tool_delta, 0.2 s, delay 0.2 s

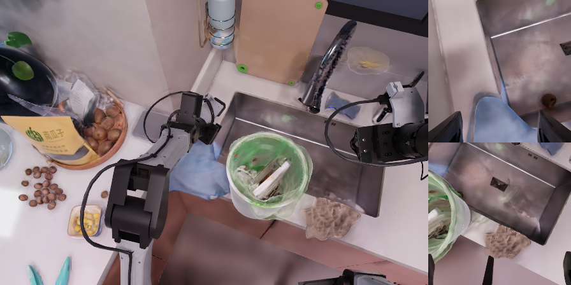R 325 526 265, -4 89 45, 99 -2 12, 98. L -33 803 468, 32 78 54, 81 8 -59, 57. Camera 842, -2 89 45, 100 2 0

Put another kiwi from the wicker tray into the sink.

R500500500 L459435409526478475499
